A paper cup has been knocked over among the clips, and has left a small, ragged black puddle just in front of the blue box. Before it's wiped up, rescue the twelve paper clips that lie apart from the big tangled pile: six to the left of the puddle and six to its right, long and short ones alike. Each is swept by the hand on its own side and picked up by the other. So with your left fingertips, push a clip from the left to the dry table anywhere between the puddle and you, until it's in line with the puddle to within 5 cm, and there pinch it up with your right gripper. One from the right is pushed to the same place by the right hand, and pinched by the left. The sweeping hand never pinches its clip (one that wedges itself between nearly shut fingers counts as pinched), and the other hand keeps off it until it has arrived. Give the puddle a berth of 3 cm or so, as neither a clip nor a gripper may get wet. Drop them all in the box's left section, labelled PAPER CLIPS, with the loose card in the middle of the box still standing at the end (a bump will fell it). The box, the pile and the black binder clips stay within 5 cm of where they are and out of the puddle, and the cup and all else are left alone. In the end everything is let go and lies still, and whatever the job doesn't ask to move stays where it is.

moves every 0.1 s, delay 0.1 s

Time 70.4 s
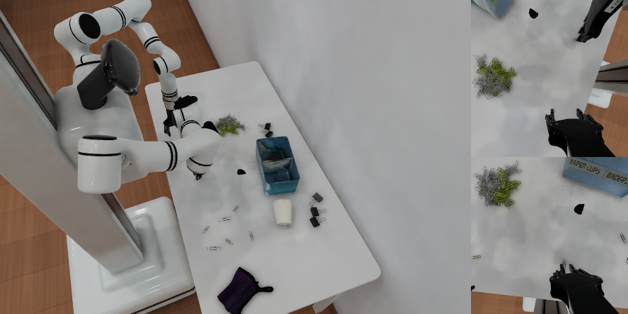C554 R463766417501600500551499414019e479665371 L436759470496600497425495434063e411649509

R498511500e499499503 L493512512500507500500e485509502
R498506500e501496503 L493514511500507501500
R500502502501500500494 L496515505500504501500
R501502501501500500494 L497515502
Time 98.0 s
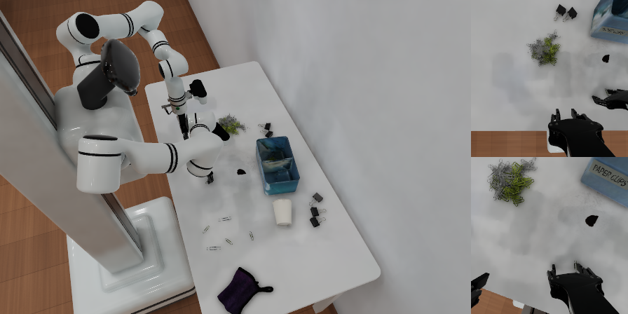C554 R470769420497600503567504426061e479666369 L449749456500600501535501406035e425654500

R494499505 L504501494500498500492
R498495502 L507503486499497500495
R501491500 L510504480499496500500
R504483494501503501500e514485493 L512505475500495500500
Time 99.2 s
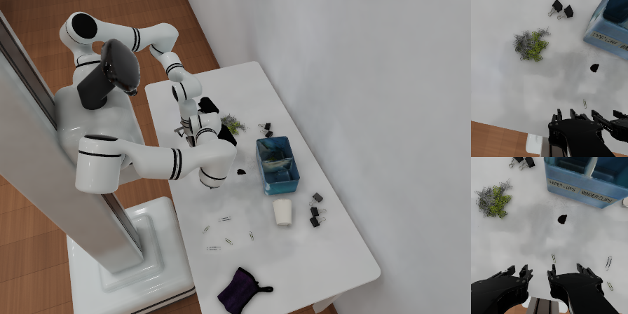C554 R476758406497600505550505413061e489657354 L462754433499600501556501417028e439662479

R515498473500509499500 L512505473500494499500
R514499474500509499500 L511505474499496500500
R511499478500508500500 L509504478499496500500
R509499482500506500500 L506503482500497500500
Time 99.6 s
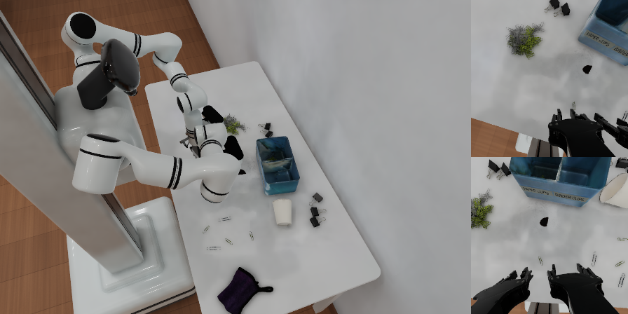C554 R481758396499600505539505408061e491656344 L467756424500600501563500422028e442663470

R506499490500503500500 L503502488
R505499493500503500500 L503501490499499500500e506494492
R504499493500503500500 L504501492e506492493
R504499492500504500500 L505501493500498500500
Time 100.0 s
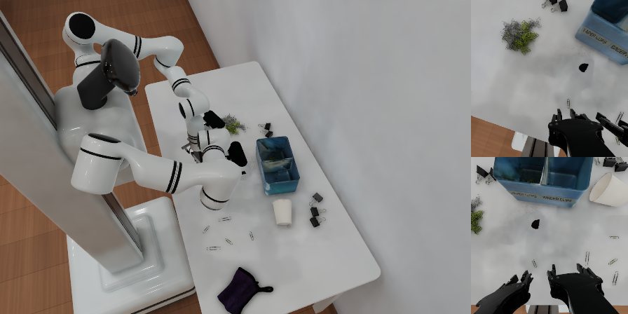C554 R483758392499600504536504407061e491656340 L468757420500600500564500423028e444663466

R504499493500503500500 L504501495
R504499494500503500500 L501501493
R504499494 L502501492500499500500
R503499494501503500500 L502501492
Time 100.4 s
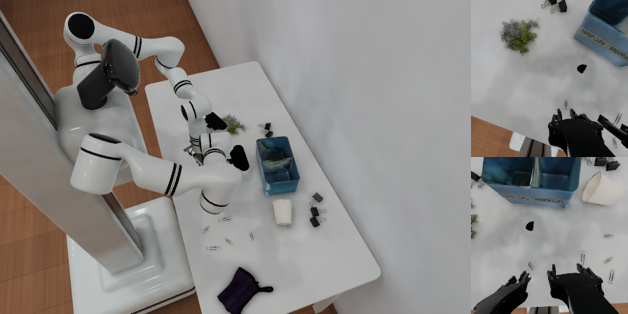C554 R485758390499600504532504405061e491655338 L469757419500600501566501425028e445662463

R502499497 L501501494e504494496
R501499499 L500500497e503494499
R501498501
hold
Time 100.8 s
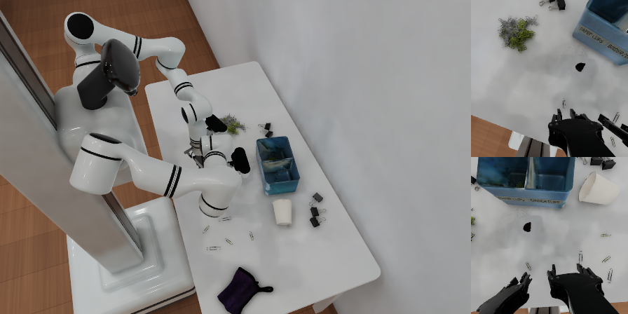C554 R485758388499600505530505405061e491655336 L470758417500600501566501425028e446661461

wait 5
R502502496 L502507499
R504504492500502500500 L505514499
R506506487500505500500 L504522497
R509508483500506500500 L502526497
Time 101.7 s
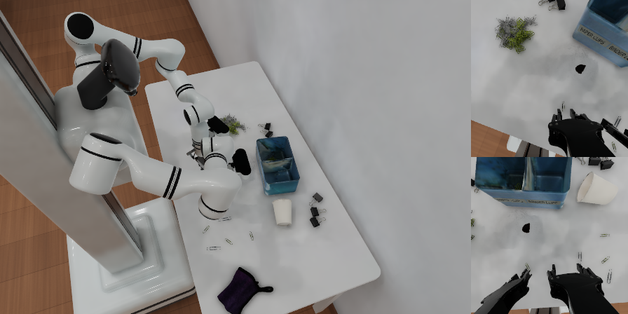C554 R486758387499600506528506404061e490655333 L472762417500600501567500425028e446662460

R509512481499506500500 L500523497
R508514483499506500500 L498517498e500501492
R504510489500504500500 L498510498e502497496
R503510493 L499504497
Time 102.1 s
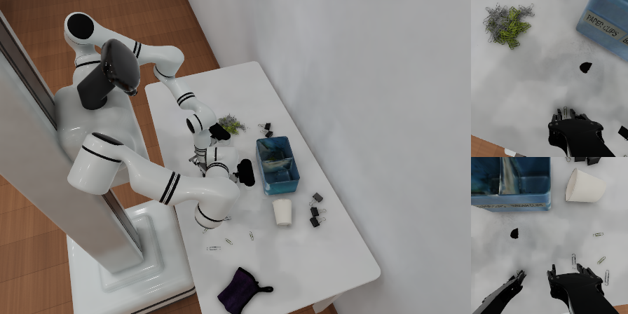C554 R489762381499600506520506402061e489657329 L472769417500600501567501425028e445664456

R502511495 L499502499
R502511495499501500500 L498502499
R500509497 L498502499
R500505498 L498502499
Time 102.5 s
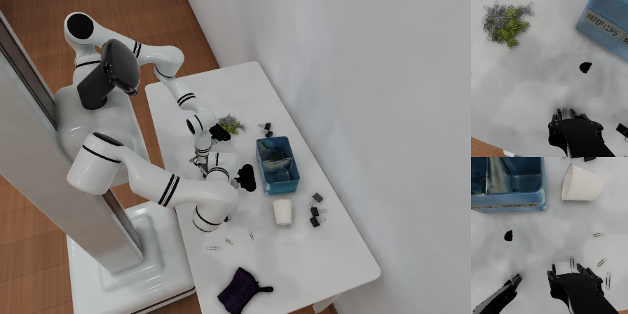C554 R490765380500600505519505402061e488658329 L473770417500600501567500425028e445663456

R499506499 L498502499e503494499
R500508499 L498503499e504494499
R500508499
R500506499
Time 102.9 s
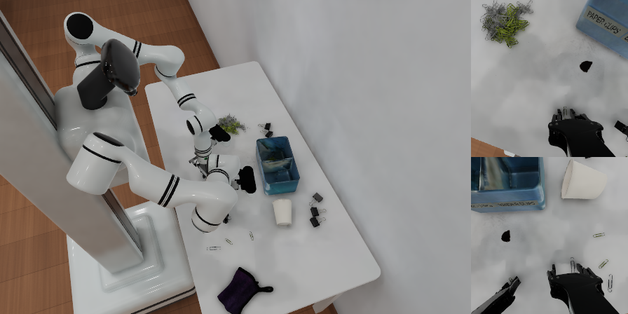C554 R490768379500600505519505402061e487659329 L472770417500600501566501425027e446662455

R499504499
R499503499
R499502499
hold
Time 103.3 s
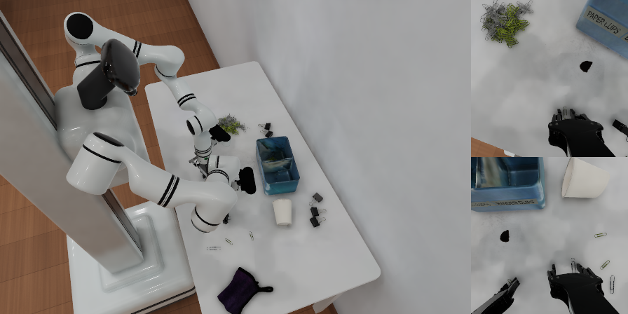C554 R490769379500600505519505402061e487660329 L472770417500600501566501425027e446662455

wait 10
L500500500
L500499500
hold
hold
L500501501500499500491
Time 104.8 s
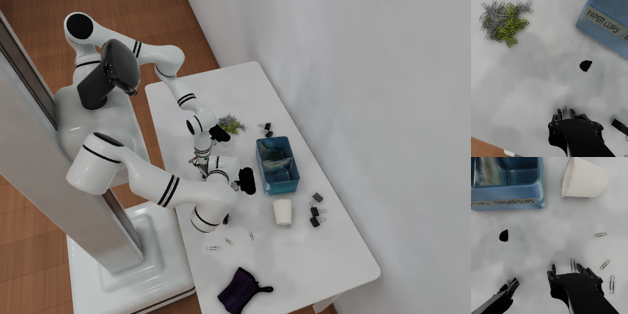C554 R490769379500600505519505402061e487660329 L472770416500600500566500425027e446662455

L500502501500500500491
L500503501500500500488
L500503500500500500493
L499503499500500500492
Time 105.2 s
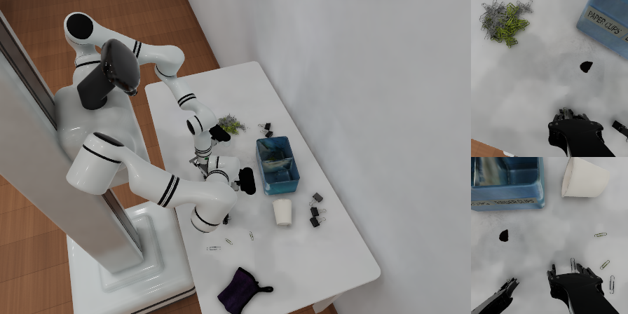C554 R490769379500600505519505402061e487660329 L473771417500600501567500425014e446662455

L499502499500500500495
L499502499500500500489
L499501500500500500492
hold
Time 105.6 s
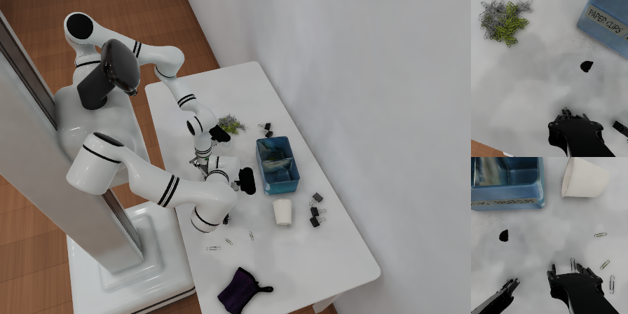C554 R490769379500600505519505402061e487660329 L472771417500600500567500425006e446663455

hold
hold
L499496500
L499492500
L501482501
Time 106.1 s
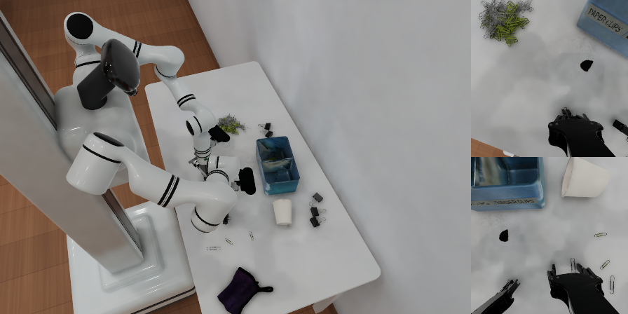C554 R490769379500600505519505402061e487660329 L472770416500600500567500425006e446662455

L503474501e510480509
L504476501e510480508
L504481503
L503489502
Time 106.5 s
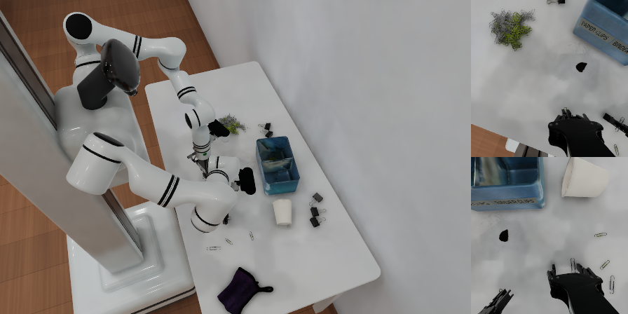C554 R490769379500600505519505402061e487660329 L472762416500600500567500425006e449657458

L502495501
L502498500
hold
hold
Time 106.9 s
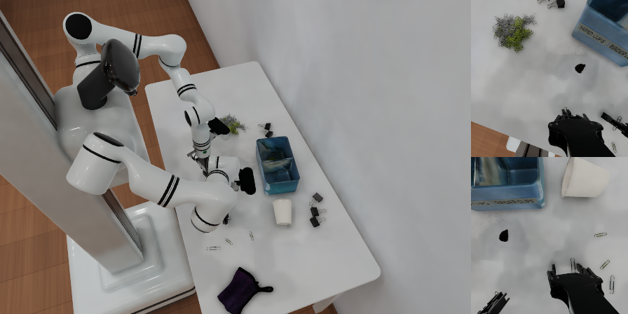C554 R490769379500600505519505402061e487660329 L472761417500600500567500425006e449655460

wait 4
L504498503497501498496
L508496506495503496496
L515492514493504493496
L519490518492505491496
R500500503 L522489522493505490496
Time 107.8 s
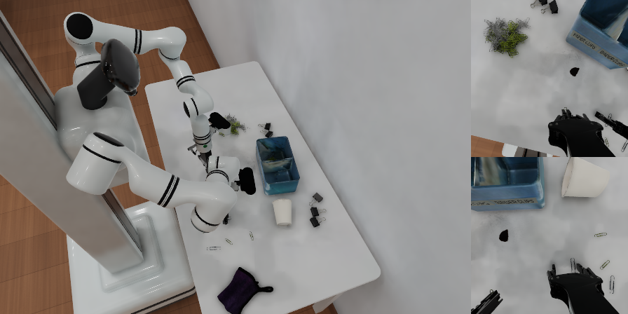C554 R490769379500600505519505402061e487660329 L476758419507599492562490422006e448654468

R499500507500499500500 L522488521494505491496
R497499512500493500500 L521487520495505491496
R495499514500489500500 L521488521496504491496
R491499518500489501500 L522488520497505491496
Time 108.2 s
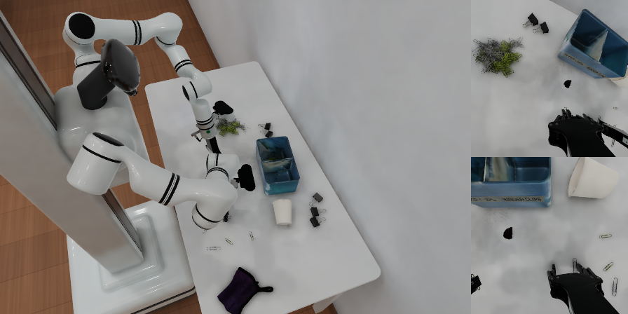C554 R489769382500600505525505403061e487661332 L484753426519597483553476419006e443651482

R490500521500490501500 L522487520498505492496
R489499526500494500500 L522487518500504492496
R489499527 L522488517500504492496e492497513
R489499528 L523488514501505492496e493498510
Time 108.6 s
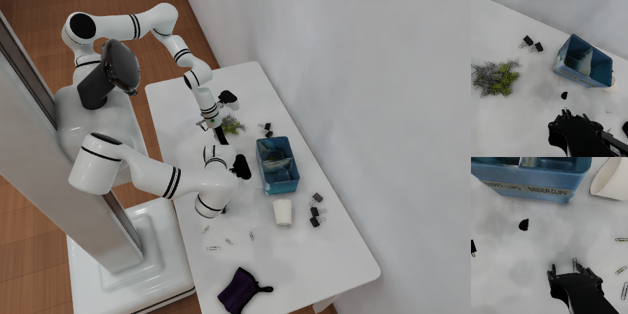C554 R485769392499600505535505407061e488662341 L494747434530593480541468415006e440648489

R490500529 L524489515501504493496
R490499530 L526489512502504493496
R490499529 L527489510502504493496
R490499528 L528490505503505493496
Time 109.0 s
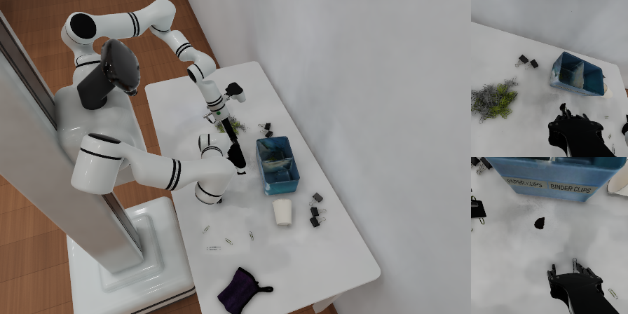C554 R482769401499600505536505407061e487664350 L502744439536591480534467412006e438646491

R489499527 L529491503503504493496
R489499525 L528493498503505493496
R490499523 L528494495504505493496
R492499520 L529498495504505493496
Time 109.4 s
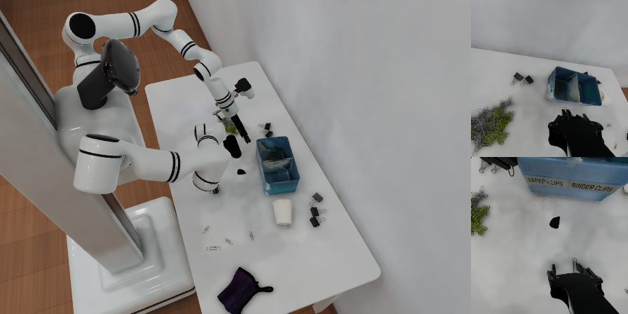C554 R478769411499600505536505407061e484665359 L514740441544588483525469408006e441645488

R492499518 L529501495504505494496
R493499516 L527507496504504494496
R493499515 L526510494504505494496
R494499514 L523515496504505495496
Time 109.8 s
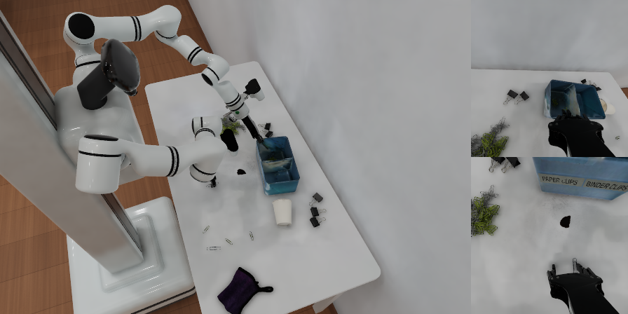C554 R476769417499600505536505407061e482665365 L526741442551585486517474405006e444648482

R494499513 L522517496503503496496
R495500511 L516517495
R495500510 L512516494
R496499509e499494510 L506509494498500501530
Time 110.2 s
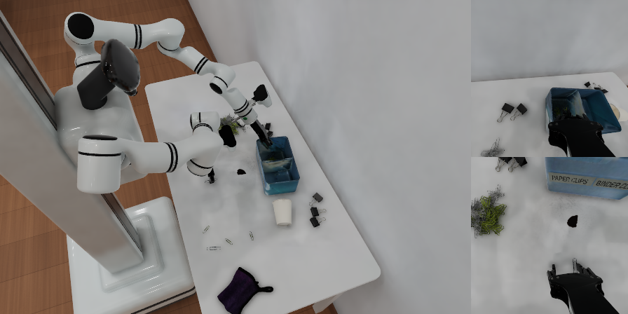C554 R474769421499600505536505407061e480665370 L535746443555583488511478403006e446653474

R496499507e500493509 L500504494498499501530
R500494503 L493497495499500501516
R501490499 L487492496
R502484493500499500500 L480489499499500503500
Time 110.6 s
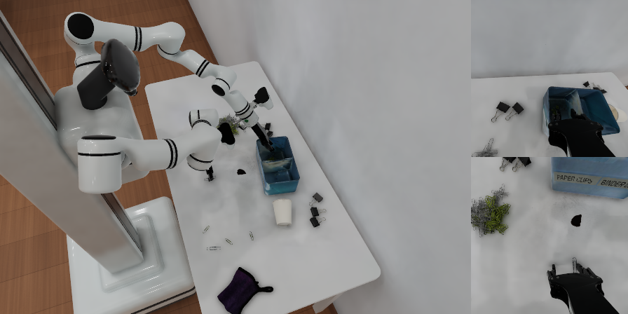C554 R473768423499600505536505407061e480662371 L534746439553583486512475404029e446653474

R502479490500497500500 L475489500499500505500
R502480484500495500500 L473492498498499506500
R502482479500493500500 L472495496498499506500
R502487474500493500500 L471499495498499506500
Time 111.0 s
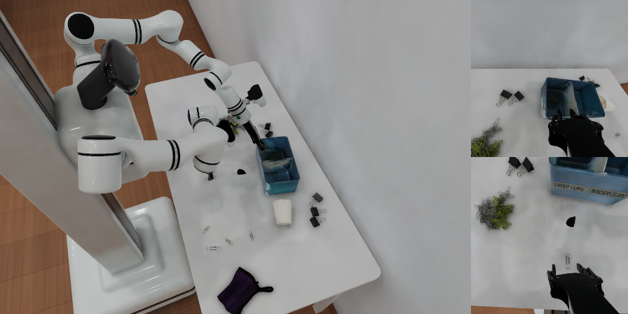C554 R473760418498600505543505410061e485659366 L523743437547587483516473405028e445648480

R501491472500492500500 L472501494498500506500
R500495471500492500500e511491476 L471504494498500506500
R500496471500493500500 L471506493498499506500
R500497472500492500500 L471508492499499507500
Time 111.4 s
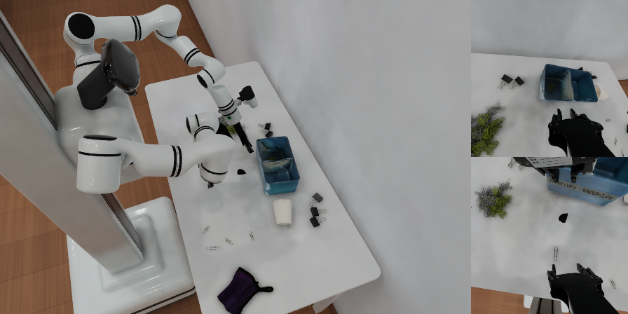C554 R473758408498600504552505415061e489656358 L513743434541589480518471406028e444647483

R500498472500492500500 L472509491499499507500
R499499471500493500500 L471510490499499507500
R499499471500493500500 L471511490500499507500
R498499471500492500500e499503472 L471512489500499508500
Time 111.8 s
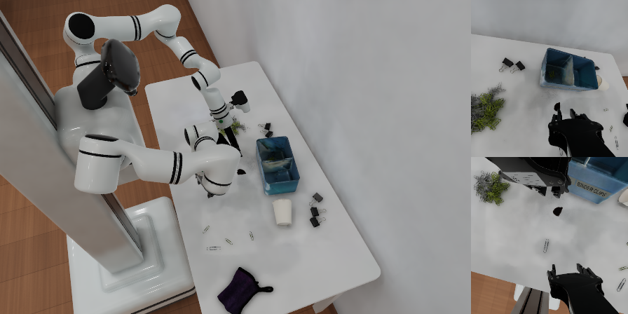C554 R472758395497600504563505422061e491654347 L501747430531593480524472407028e444647483

R499498472500492500500e498504470 L471511488501499508500
R497499471499493500500 L470511487502499508500
R498499471500493500500 L471511487503500508500e503509488
R498499471500493500500 L471511487504499509500e505510484
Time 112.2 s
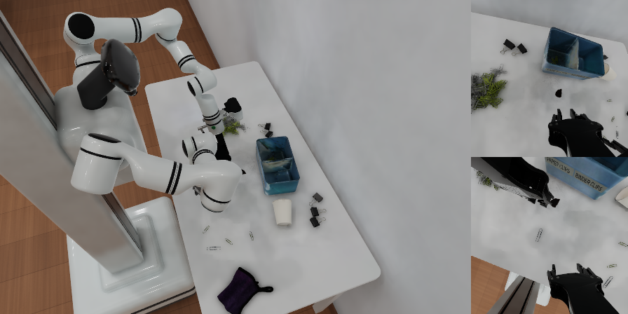C554 R471757386497600504571505429061e491654338 L491751426522596482528476407028e445648481

R499499472500493500500e493501470 L472511487505498509500
R499499482500496500500e493506478 L482507491503500506500
R498499483499498500500 L484506492503500505500
R499499485500496500500 L484507495505499506500
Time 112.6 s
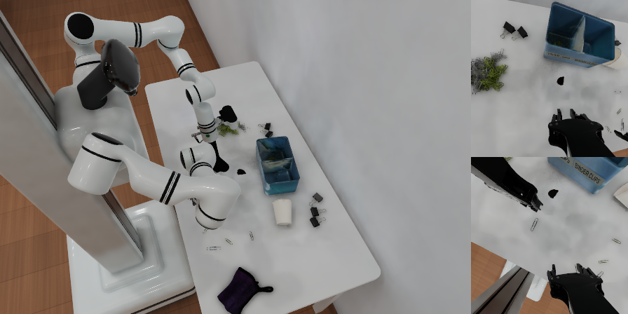C554 R471757377496600503576505436061e490654328 L483754423513598488532484407028e447651475

R500499484500496500500 L482507491505500506500
R500499487500497500500e493503484 L487505493504500504500
R499499490e492506485 L489504495503500503500
R498500491500499500500 L491504496503500503500
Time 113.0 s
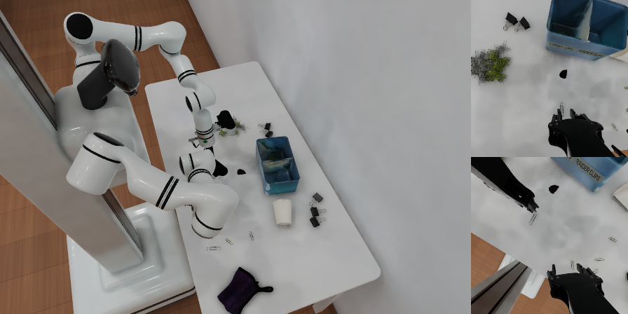C554 R471757372496600503580505440061e488653323 L478756421506600494534492406028e449652469

R498500491500498500500 L491504496503500504500
R500499492500498500500 L491503496503500503500
R499499491500498500500 L491503495503500503500
R499499492500498500500e494503490 L491503496503500503500
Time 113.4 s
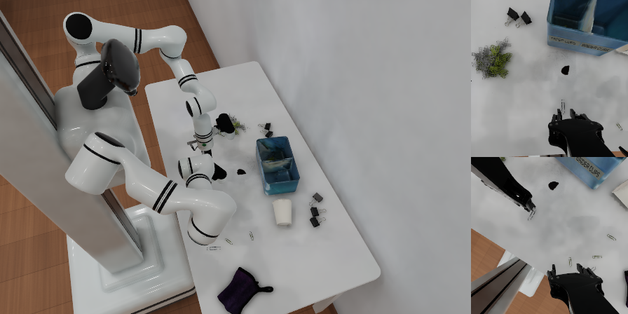C554 R470757369496600503582505442061e487654319 L475757420502600498535497406028e449652464

R499499495e494504492 L494502497
R500500498 L497501497
hold
hold
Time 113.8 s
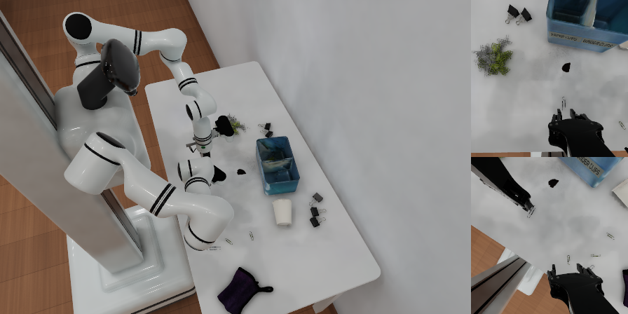C554 R470757367496600503583505444061e485654317 L473757419500600500535500406028e450652462

hold
hold
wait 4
R499504500 L502507499500500500494
R499509500 L504515497500500500494
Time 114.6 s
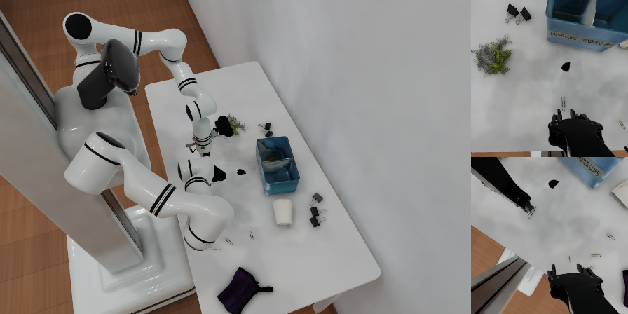C554 R470757367496600503582505444061e485655317 L473758419500600500535500406027e450653461

R499515500500499500500 L503523496500500500495
R499518500 L501527496
R499519500 L499523497
R499519500500499500500e489519499 L498518498
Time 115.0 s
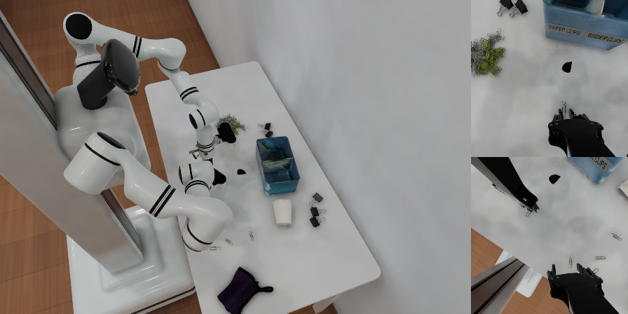C554 R470763367496600503583505444061e484658318 L475766418500600500536500407022e448658457

R498515500e488517498 L499511499
R497512500 L499507500
R499507500 L500504500500501500494
R500504500 L500503501500501500494
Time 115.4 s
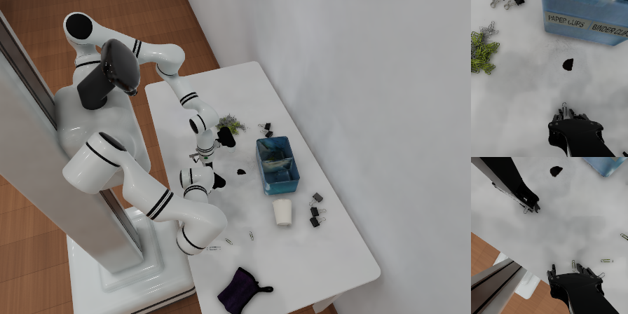C554 R470768367496600503583505445061e481663317 L474770417500600500536500407021e447660454

R500503499 L500502500500501500490
R500503499e494507497 L500502500500501500493
R500502499e494507497 L500502500500500500486
R499502499 L500501500500500500490
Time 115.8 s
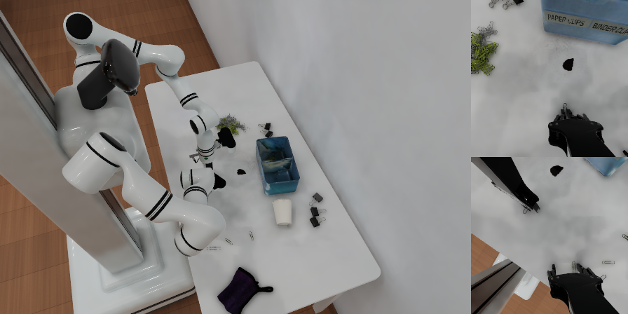C554 R470769367496600503584505445061e480664317 L474771418500600500535500406009e447661454

L500501500500500500493
L500501500500500500493
L500501500500500500493
L500496500
L500492500
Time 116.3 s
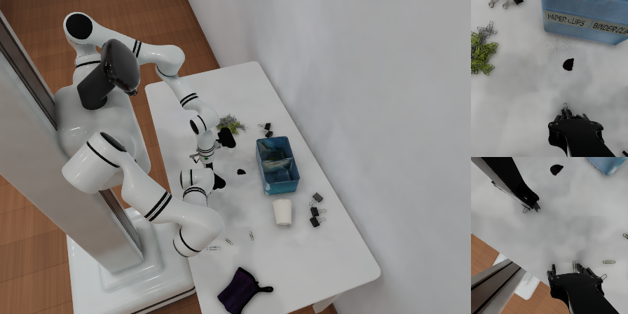C554 R470769367496600503583505445062e479665317 L474771417500600500535500406008e447660454

L501486501
L502484502
L503486502
L503488502
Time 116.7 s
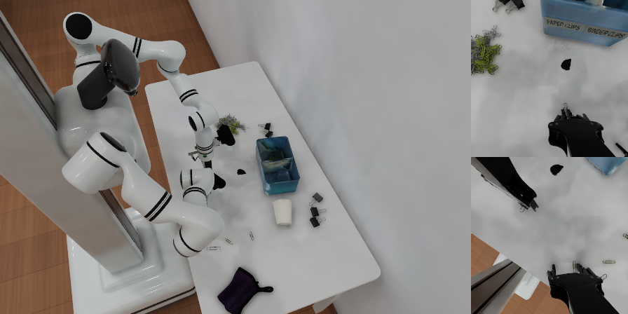C554 R470769367496600503583505445062e479665317 L474766417499600500535500406008e448658456

L502491502
L502492501
Re496504498 L502492501
Re495505498 L502491501
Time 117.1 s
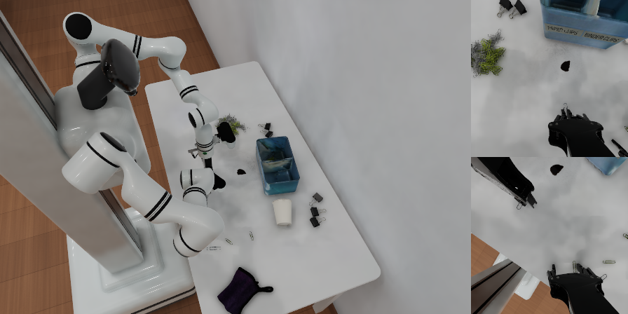C554 R470769367496600503583505445062e479665317 L474763417500600500535500406008e449656457

L501491501
L502494501
L502498501
L502499501
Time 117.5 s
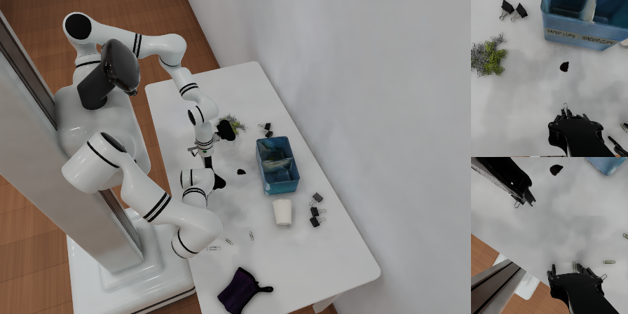C554 R470769367496600503583505445062e478666316 L474761417500600500535500406008e449654458

hold
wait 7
R500499499 L504498503498500498493
R501498499 L508495507495501496493
R498499501500501500500 L514492514493501493493
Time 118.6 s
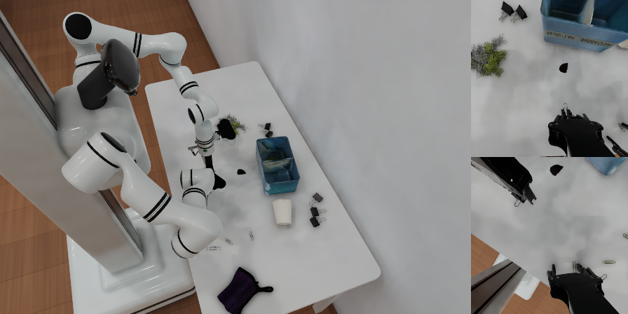C554 R470769367496600503583505445062e478666316 L475760417501600498534498406008e449654461

R495499504500503500500 L518490518492501491493
R492499509500509500500 L520488520492501490493
R490499513500514500500 L521488521493501491493
R489500516500517500500 L520488522495501492493
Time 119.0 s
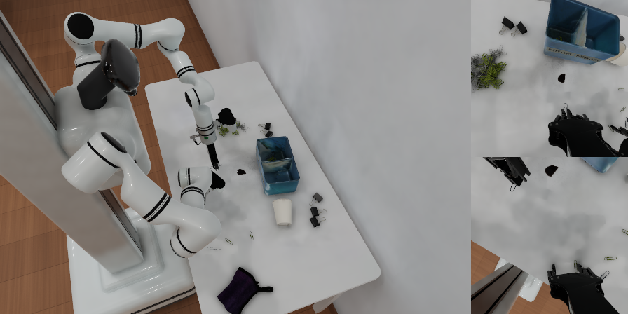C554 R468769369497600503577504436062e477669317 L482755423513598487530483406008e446652476

R489500518501518500500 L520488521496500492493
R490499520501518500500 L520487519496501492493
R491499519501519501500 L521487519497501492493
R493499520501519501500 L522488518498500492493
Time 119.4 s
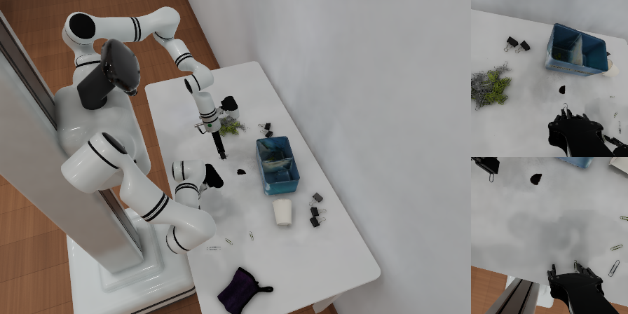C554 R464769377498600505554505416062e472676322 L491749432525595480525474407008e441649487

R495500518500519500500 L522488517499501493493
R496500520500519500500 L522488514500501493493
R496500520500519500500 L524488513500500493493
R498500520500519500500 L525489510501501494493
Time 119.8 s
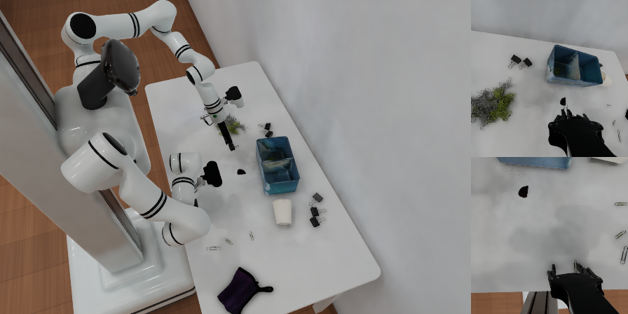C554 R463769383499600505531505405062e469681327 L498745437533592480522472407008e439647490

R499499520501519501500 L526490509501501494493
R501499520501518501500 L527491504501501494493e502502497
R502500518500517500500 L527492502502500494493
R501500522500509500500 L526495499502501494493
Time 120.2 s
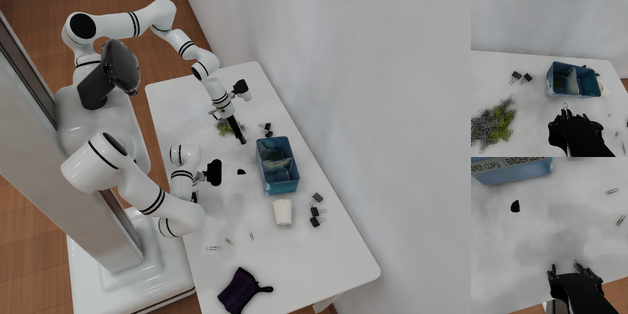C554 R464769390500600505504505400062e466685334 L509741441541589481518472406008e439646490

R500499526e509497526 L526496496502502494493
R501499528e513494528 L528499495502501494493
R502499529 L528502494502501495493
R501499528 L527506495502501495493
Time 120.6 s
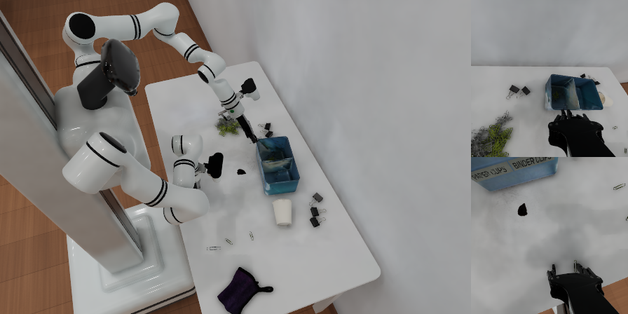C554 R464769400500600505499505400062e467684343 L521740442548586485515475405008e442647485

R499498527 L526509495502501495493
R499499523e510490524 L523514495502502495493
R499499521e513487523 L521517495501501497493
R503499518 L516517496
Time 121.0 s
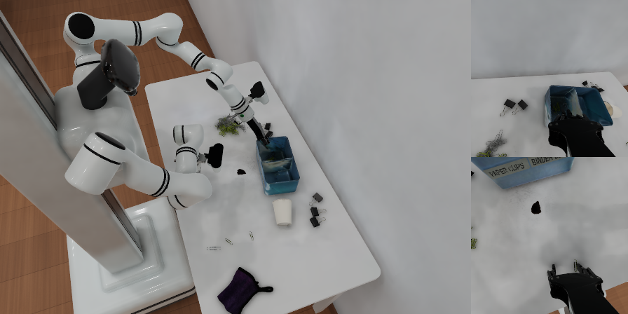C554 R463769410500600506498506400062e469683353 L532743442554583487512477403008e445651478

R503499516 L512514494
R500499516 L505509494499500500527
R499499515e508488518 L500505494499500500527
R499499513e510486516 L494497495499501500514
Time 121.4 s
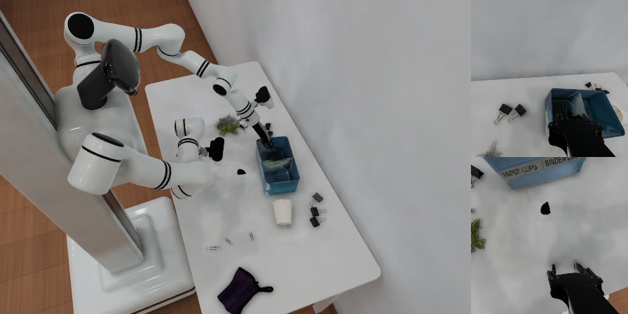C554 R463769416500600506498506400062e471679360 L536748442554583487512477403030e446654472

R504499511 L487492496
R504499508 L480489499501502502500
R500499507 L476488500501503504500
R499495503e509489506 L474491498500503504500
